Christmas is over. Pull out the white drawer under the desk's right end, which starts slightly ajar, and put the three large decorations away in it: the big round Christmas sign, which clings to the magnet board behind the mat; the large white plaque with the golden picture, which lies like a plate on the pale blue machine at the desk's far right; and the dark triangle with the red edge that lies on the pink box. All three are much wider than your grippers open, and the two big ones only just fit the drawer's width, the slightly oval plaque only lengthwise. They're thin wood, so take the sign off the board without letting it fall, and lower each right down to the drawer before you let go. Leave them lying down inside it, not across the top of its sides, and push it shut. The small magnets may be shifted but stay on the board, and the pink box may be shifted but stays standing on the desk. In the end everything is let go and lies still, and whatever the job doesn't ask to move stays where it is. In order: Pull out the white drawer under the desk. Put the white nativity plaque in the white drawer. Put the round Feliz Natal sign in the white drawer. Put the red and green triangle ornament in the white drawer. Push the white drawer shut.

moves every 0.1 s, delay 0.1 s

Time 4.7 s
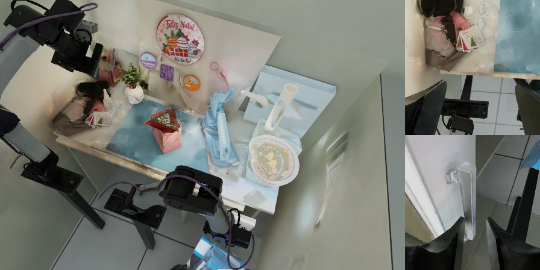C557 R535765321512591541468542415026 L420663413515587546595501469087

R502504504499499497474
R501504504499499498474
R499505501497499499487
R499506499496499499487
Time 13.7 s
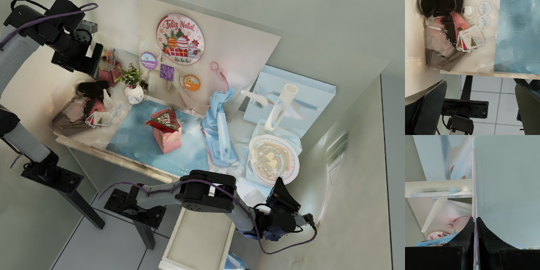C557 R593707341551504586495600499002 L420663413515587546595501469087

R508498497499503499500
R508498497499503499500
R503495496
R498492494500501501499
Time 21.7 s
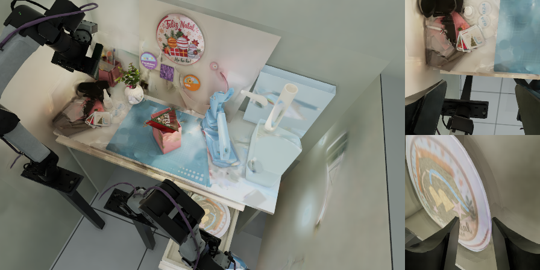C557 R525761304538582544468556423039 L420663413515587546595501469087

R491445516499479503500
R487443533502472505500
R485444549504468505500
R485444554505468504500
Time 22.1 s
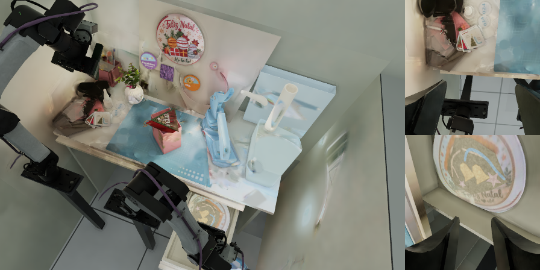C557 R525744308530582550482556419039 L420663413515587546595501469087

R496445551503470497500
R510445548501472489500
R517446550501474483500
R520447552501475479500
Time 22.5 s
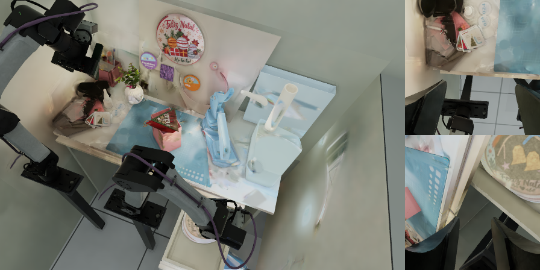C557 R525726325516579560508559420039 L420663413515587546595501469087

R515446554502475478500
R512446555503475477500
R504445555504476478500
R498444556505476478500
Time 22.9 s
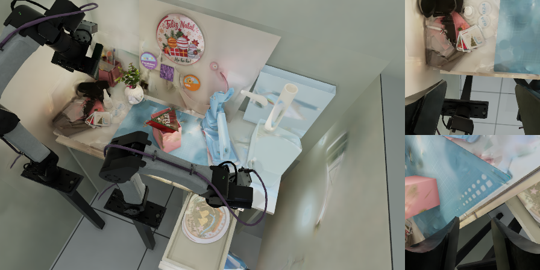C557 R527709344515572567541558429039 L420663413515587546595501469087

R489444554507476479500
R484443553508476479500
R477444550509477480500 L509497511506499498494
R471444548510477480500 L517493521512498495494
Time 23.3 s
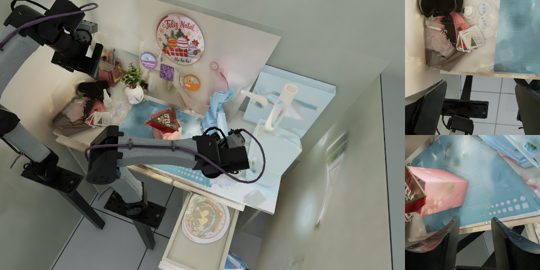C557 R520691361508564576567553448039 L420663413515587546595501469086

R465444543511477480500 L532492532519499492482
R461444540512477481500 L542493539524499491486
R460444535513477481500 L549490543528500489478
R460444533514478482500 L552484545531499487486
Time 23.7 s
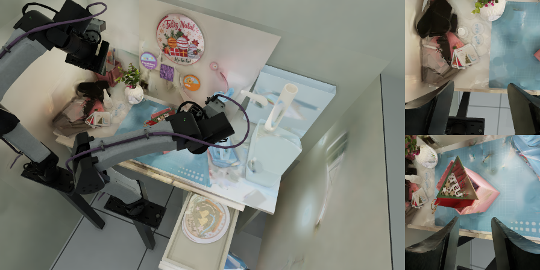C557 R504675374496554584585546474039 L429665420519580556594501466065

R474445534515480483500 L552478547533499485477
R485446536516482483500 L552474547534499484485
R510449545516485484500 L552472547534499484477
R529453555516487485500 L552470547535499484485
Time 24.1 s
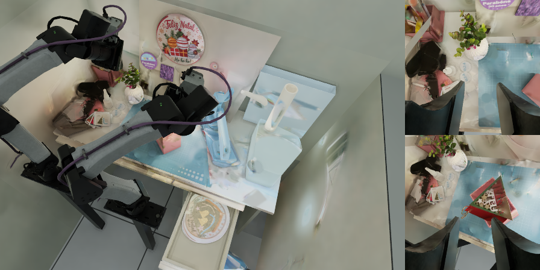C557 R491659383482543589593538500039 L444666431527563573593501464038

R547459568516488486500 L553471547533499484477
R554464574516489486500 L554476546531499485485
R553471579516489486500 L552482546527499486486
R549471580518489485500 L549484543524500487495
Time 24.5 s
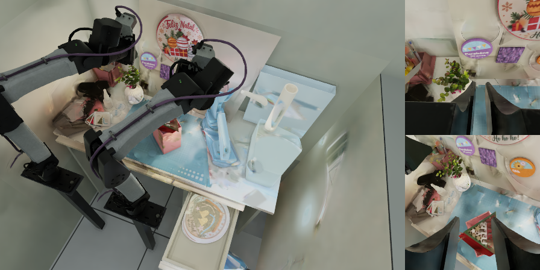C557 R500649401472534590593534516039 L459663443535538586593501462010

R543477583519488485500 L540490542517500491500
R540485585519487486500 L532497539510499494500
R534496584518488487500 L523495532507498496496
R529503582517488488500 L517488525506499496500
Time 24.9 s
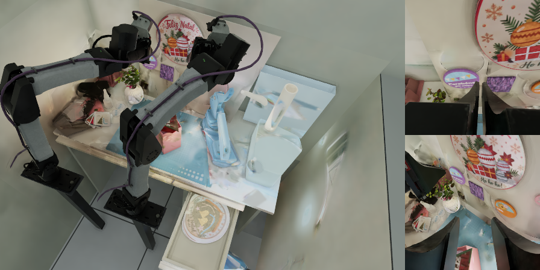C557 R510645424461524589591526533039 L471669454537528589592502461002

R521506565513492490500 L507482516506499496500
R517505550511494490500 L503480512506499495500
R512501531509498491500 L501483510506499496500
R510496521508499491500 L501485509505499496500
